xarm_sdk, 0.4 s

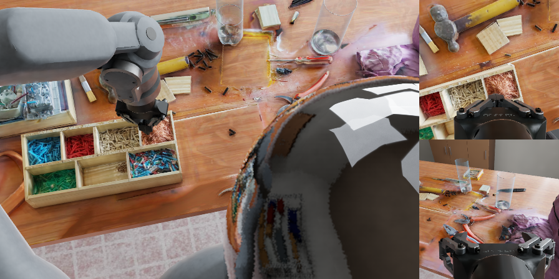R 309 -339 154, 79 23 -57, 29 -96 1, 102. L 414 114 71, 0 1 -100, -30 -95 -1, 1. Camera -18 79 1009, 38 -8 -92, -20 -98 0
right.set_servo_cartesian([308.7, -338.7, 153.5, 178.5, -55.5, 17.8])
right.set_gripper_position(850)
left.set_servo_cartesian([414.0, 114.1, 71.3, -179.7, 0.3, -17.6])
left.set_gripper_position(9)

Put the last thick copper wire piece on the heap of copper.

left.set_servo_cartesian([418.8, 107.6, 65.7, -180.0, 0.1, -17.5])
left.set_gripper_position(0)
